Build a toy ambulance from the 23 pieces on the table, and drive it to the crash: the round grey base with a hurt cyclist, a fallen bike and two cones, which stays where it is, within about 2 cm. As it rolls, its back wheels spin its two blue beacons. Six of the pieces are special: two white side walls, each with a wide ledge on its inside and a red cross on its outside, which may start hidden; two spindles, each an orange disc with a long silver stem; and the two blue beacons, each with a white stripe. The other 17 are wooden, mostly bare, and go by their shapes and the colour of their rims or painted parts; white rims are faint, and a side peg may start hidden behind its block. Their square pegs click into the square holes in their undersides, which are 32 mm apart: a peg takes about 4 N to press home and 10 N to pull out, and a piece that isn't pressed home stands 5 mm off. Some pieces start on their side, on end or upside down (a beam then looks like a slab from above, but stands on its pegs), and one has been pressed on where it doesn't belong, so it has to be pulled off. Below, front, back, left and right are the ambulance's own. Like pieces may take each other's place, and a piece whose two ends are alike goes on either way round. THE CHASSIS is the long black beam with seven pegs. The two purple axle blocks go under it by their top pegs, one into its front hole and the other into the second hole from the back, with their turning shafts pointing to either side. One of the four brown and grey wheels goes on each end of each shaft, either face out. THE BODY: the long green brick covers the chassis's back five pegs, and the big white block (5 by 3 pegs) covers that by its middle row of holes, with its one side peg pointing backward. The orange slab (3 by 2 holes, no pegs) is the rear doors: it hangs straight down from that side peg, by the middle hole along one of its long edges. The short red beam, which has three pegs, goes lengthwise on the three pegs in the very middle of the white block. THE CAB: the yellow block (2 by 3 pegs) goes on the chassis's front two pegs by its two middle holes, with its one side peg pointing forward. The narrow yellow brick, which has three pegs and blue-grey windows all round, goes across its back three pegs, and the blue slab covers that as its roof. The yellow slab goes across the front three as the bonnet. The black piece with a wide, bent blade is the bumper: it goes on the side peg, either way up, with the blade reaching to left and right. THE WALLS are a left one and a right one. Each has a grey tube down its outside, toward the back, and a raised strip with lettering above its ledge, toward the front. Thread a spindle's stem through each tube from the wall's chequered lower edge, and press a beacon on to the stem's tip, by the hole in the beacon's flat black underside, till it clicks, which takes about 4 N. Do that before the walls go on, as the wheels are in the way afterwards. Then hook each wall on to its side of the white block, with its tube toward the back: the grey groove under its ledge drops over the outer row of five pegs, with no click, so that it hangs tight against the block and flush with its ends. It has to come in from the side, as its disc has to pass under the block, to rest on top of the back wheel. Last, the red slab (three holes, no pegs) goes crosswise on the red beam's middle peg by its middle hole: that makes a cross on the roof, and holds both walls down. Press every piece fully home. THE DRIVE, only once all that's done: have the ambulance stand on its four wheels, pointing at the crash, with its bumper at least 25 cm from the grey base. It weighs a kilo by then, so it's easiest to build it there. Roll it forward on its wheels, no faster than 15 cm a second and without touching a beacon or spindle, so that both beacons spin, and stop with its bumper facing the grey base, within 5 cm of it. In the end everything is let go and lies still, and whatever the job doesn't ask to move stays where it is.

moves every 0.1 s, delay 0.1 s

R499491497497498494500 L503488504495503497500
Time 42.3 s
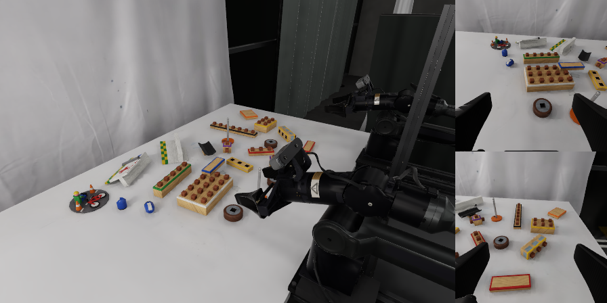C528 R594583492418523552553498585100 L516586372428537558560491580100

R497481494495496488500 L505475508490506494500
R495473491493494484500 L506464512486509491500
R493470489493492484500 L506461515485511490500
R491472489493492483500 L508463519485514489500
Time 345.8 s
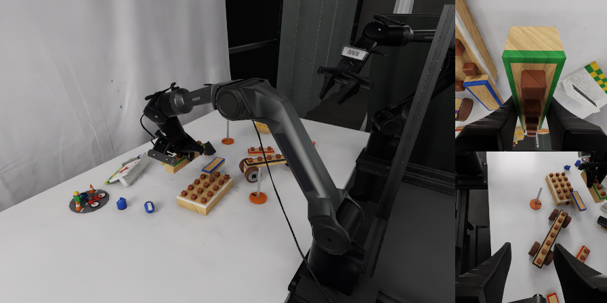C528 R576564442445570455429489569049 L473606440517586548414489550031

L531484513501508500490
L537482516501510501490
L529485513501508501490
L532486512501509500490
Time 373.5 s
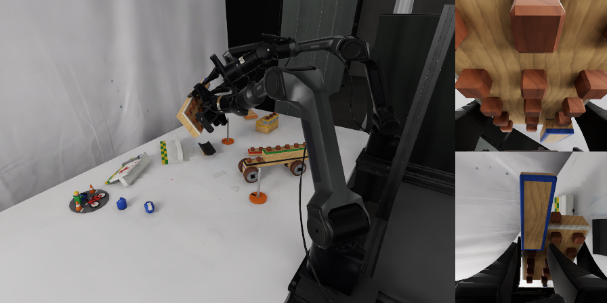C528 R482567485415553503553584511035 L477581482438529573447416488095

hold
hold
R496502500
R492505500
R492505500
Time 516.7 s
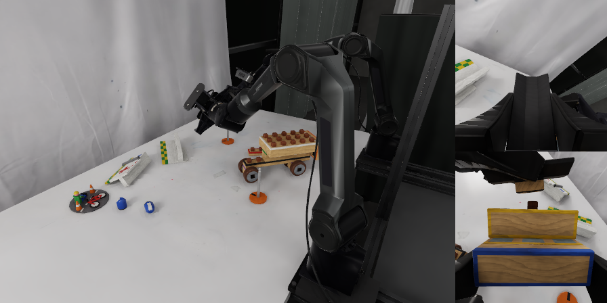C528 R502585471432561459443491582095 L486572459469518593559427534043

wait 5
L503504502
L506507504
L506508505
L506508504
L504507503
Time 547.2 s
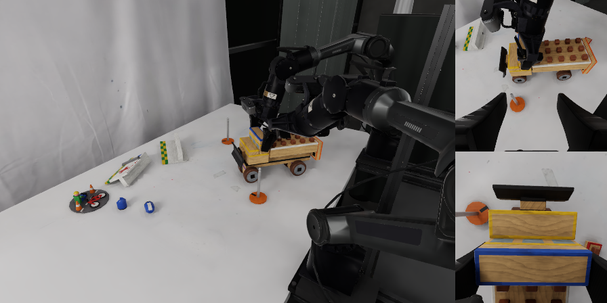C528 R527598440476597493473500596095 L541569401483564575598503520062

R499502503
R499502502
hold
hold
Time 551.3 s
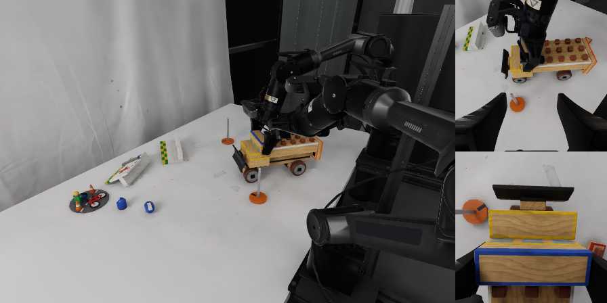C528 R528601441475597492473501596095 L541569401483564575598503520062

hold
R503508500500500498490
R507516499500501495490
R510520499501501493490
R513523499502500492490
R516528500502500490490
R520532501502500488490
R523536501503500486490
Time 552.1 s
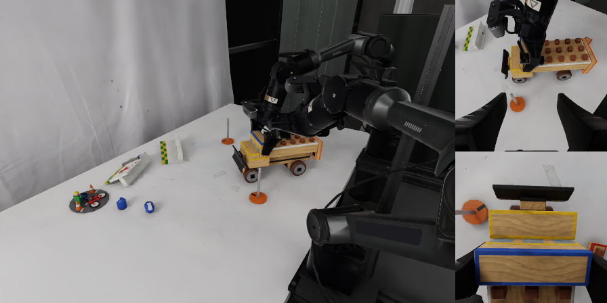C528 R528601441475596492473501596095 L541569401483564575598503520062

R526539502503500484490
R525537502503500485490
R524534502503500486490
R524534502503500486490
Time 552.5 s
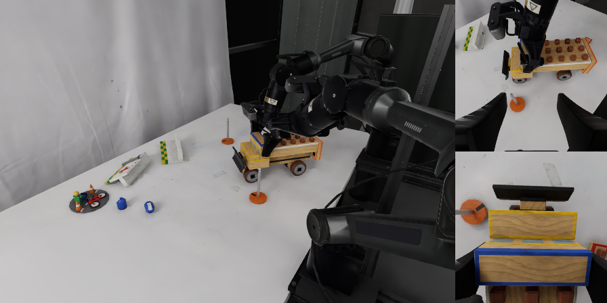C528 R527602441475597492473501596095 L541569401483564575598503520062

R524534502503500486490
R524533502503500486490
R524533502503500486490
R515521499501500491490
R507510497500500496490
R504504496500500498490
R500498496499500500490
R501500496
R502500496
R502500496
R502501496
R502501496
R502500496
R502500496
R502500497
R502500497
R501500497
R501500497
R501500498
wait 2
R500500499500500500514
R500500499500500500506
R500500499500500500505
hold
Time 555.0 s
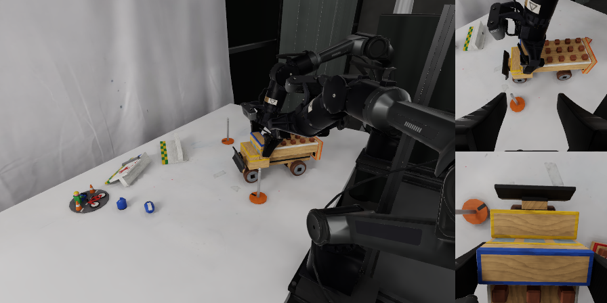C528 R528602440476597492474502596099 L541569401483564575598503520062

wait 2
R501489503
R502477505
R504464506
R505454507
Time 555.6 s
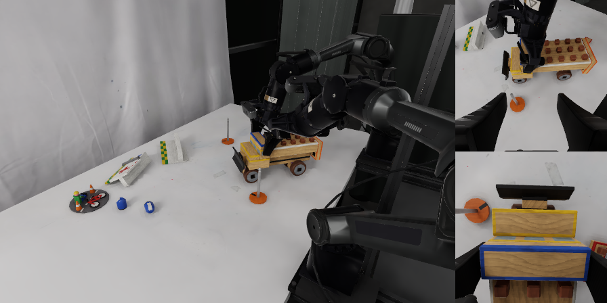C528 R528600440477597492473502596099 L541569401483564575598503520062

R504456506
R508463517499500503500 L499495509498500500537
R513470529497499503500 L497491517496501499537
R515475535496499503500 L497488521495501499523
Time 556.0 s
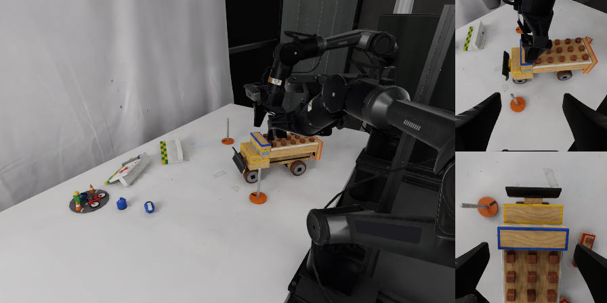C528 R530587441477597490473503596100 L541568402483565574598503520085

R519480539495498504500 L497487529493501498505
R522484539495498506500 L497488535492501497500
R522486538495498507500 L497490538492501497500
R521486538495498510500 L497494541492501497500
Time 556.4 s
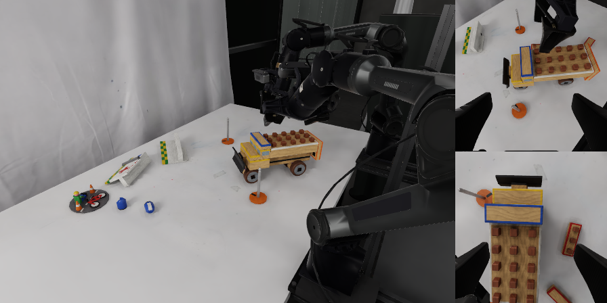C528 R537580452473595484471508595100 L539564412484571569598504519099

R521485537496499512500 L498498543492501497500
R521485536496499512500 L499500543492501497500
R522485536497500513500 L499504543491502497500
R524485535498500514500 L499505543491502497500
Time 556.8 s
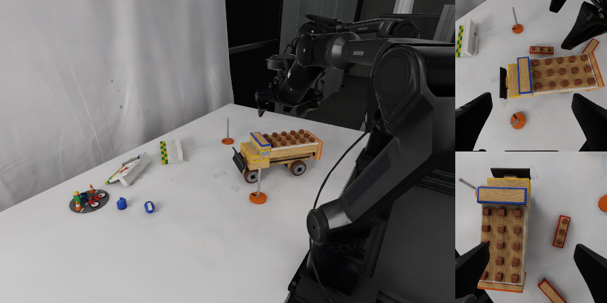C528 R545575464463590477469512594100 L536564427486579560598504518099

R524486534499500515500 L499507542492502497500
R524487532500501516500 L501512541492502497500
R524488530501502517500 L502515541492502497500
R524489528502503516500 L502516540492502497500
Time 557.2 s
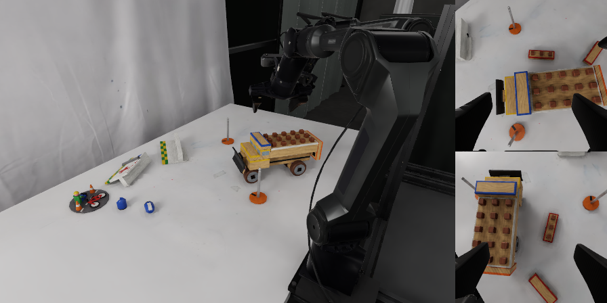C528 R552571473451583474468510594100 L534567440488584554598503517099

R523490525504503516500 L502519538492502497500
R522491523505504516500 L502522537492502497500
R521493521506504515500 L503523535492502497500
R513496516505504511500 L504526534492503497500
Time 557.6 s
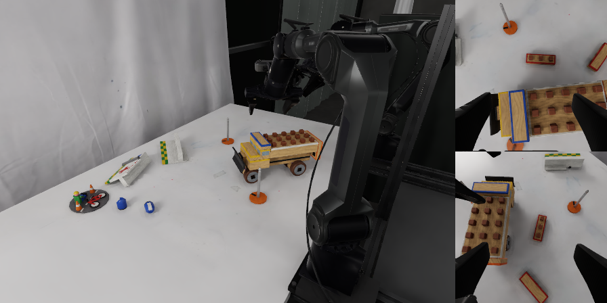C528 R561567480436573478470502595100 L533575454490589545599503516099

R506498510504503506500 L504528533493503497500
R502500507502502503500 L504529531493503497500
R501501506 L505531529493502497500
R502501505 L505532528493502497500
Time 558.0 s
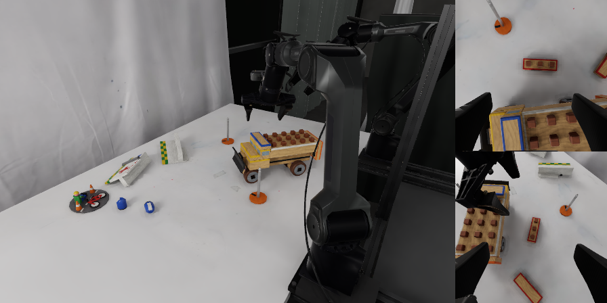C528 R562566482432571480471499596100 L532585464493592537599502514099

R502502504 L506532526493502497500
R501501504 L506534524493502497500
R500500503 L507534520494502497500
L507531517494503497500
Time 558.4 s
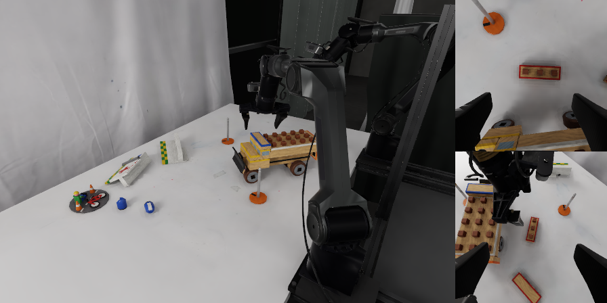C528 R562567483431570481472498596100 L531597472495595530599501513099

L507524513496502497500
L507519509497502498500
L507516506
L507514505
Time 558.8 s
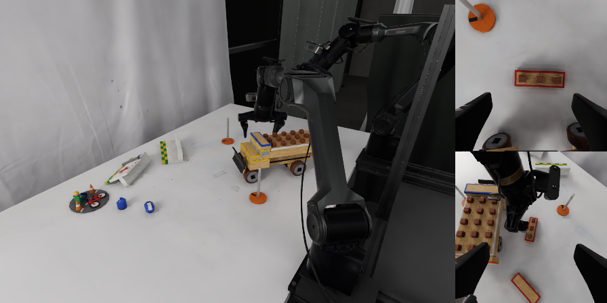C528 R562567483431570482472498596100 L531605475496597526599501513099

L507511505
L507509506
L507509506
L507510505
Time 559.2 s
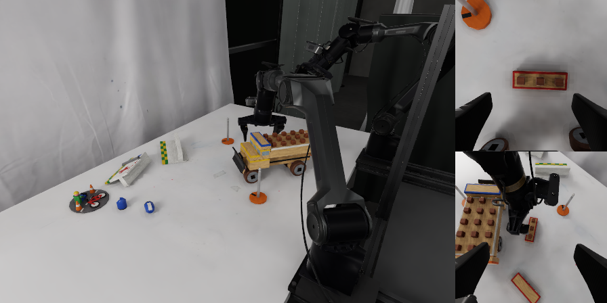C528 R562567483431570482472498596100 L531608476496597525599501512099

L507511504
L507509503
L507506503
L507503503
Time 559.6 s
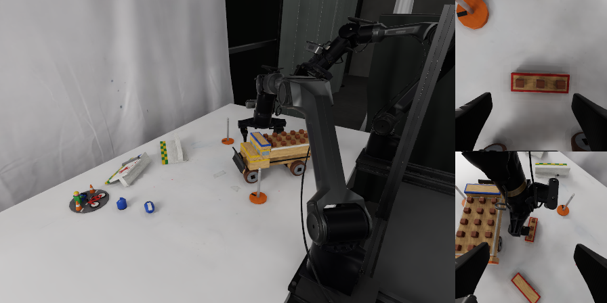C528 R562567483431570482472498596100 L531611476496597525599501512099

L507502503
L507502503
L507502503
L506501502
L504500501
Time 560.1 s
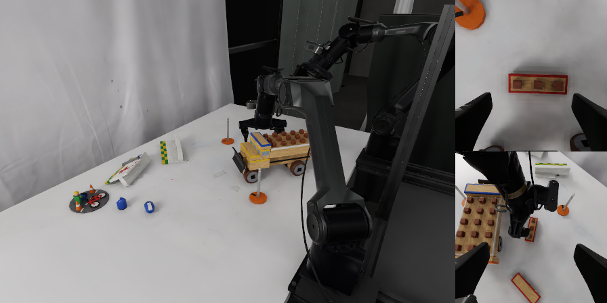C528 R562567483431570482472498596100 L532611477497597526599500511099

hold
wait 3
L500505501
L501509501
L502511501
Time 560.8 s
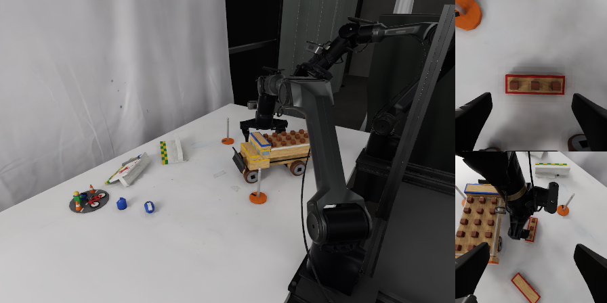C528 R562567483431570482472498596100 L533612477497596526599500511099

L502509501
L502508501499500499500
L501508501
L502508502
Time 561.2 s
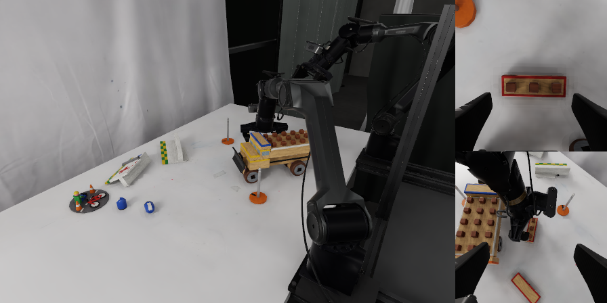C528 R562567483431570482472498596100 L534615477498597525599499511099

L501507503
L501506503
L501503502
L501501502
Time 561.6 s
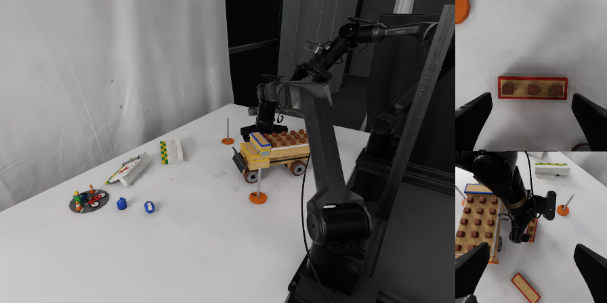C528 R562567483431570482472498596100 L534617477498597525599499511099

hold
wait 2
L500504501
L500507502
L499509502
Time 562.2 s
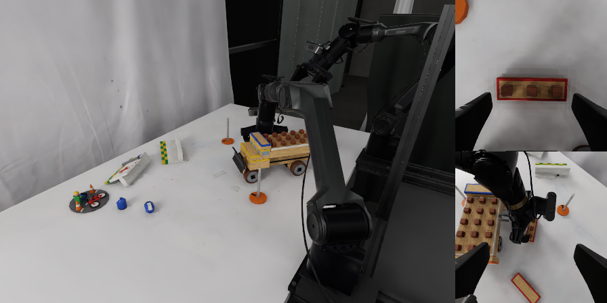C528 R562567483431570482472498596100 L534618478498597525599499511099

L499510502
L499510501
L499510501
L500508501
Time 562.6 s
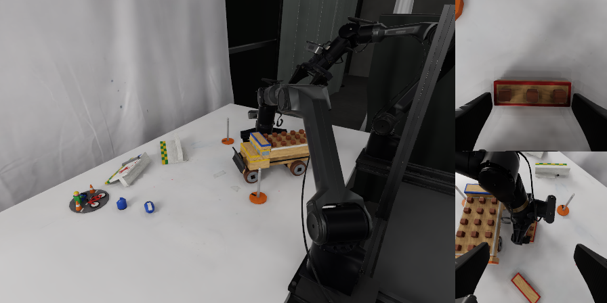C528 R562567483431570482472498596100 L534621478498597526599499511099

L500505500
L500503499
hold
hold
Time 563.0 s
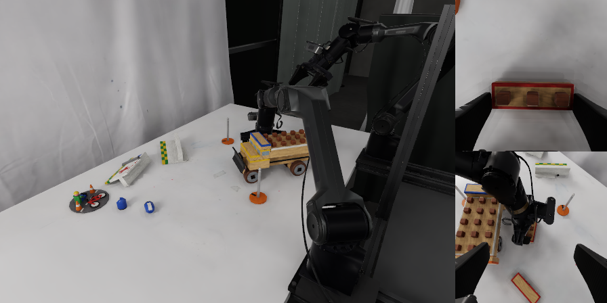C528 R562567483431570482472498596100 L534623478498597526599499511099

hold
L500500500500501500460
L500500500500501500460
L500500500500501500460
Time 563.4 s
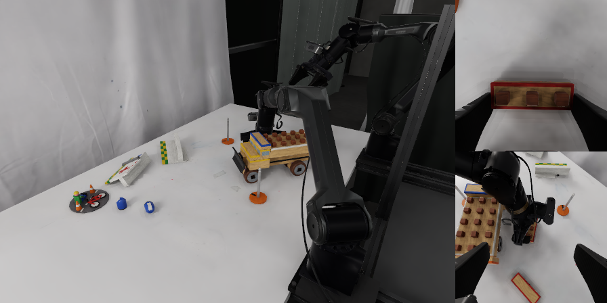C528 R562567483431570482472498596100 L534623478498597525599499511095

L500499500500500500460
L499499500500500500460
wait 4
L498487499
L497474498
L487459495501496500490
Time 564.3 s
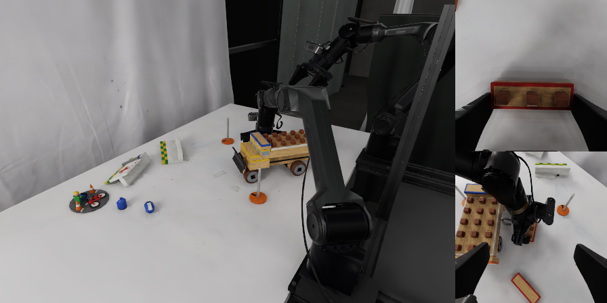C528 R562567483431570482472498596100 L534622478499597525599499510095

L476446492502493501490
L469437485503489501490
L466435478504486501490
L478435470503486501490
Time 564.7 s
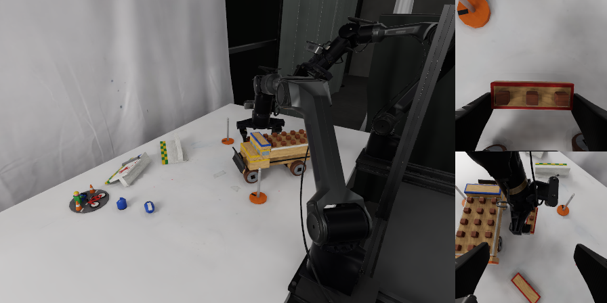C528 R562567483431570482472498596100 L529608475498596526599498516095

L489437464502486501490
L509445459501489500490
L524451457500491500490
L531465461499494500490
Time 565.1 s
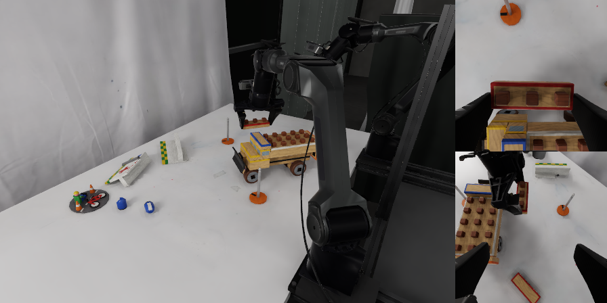C528 R562567483431570482472498596100 L528586463494595529595497530095

L536476467498497500490
L535483470498498500490
L521489479
L521494479498499501490
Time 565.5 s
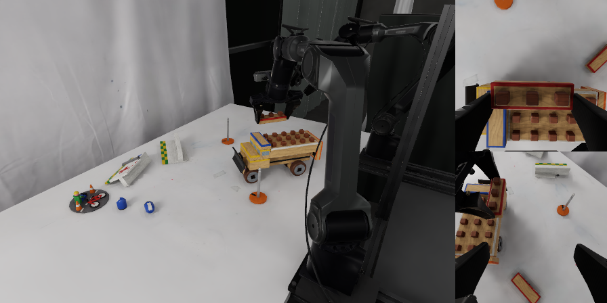C528 R562567483431570482472498596100 L539581455494596528595497531095

L523498479497500501490
L525500478496501501490
L524499481497501501490
L515504486
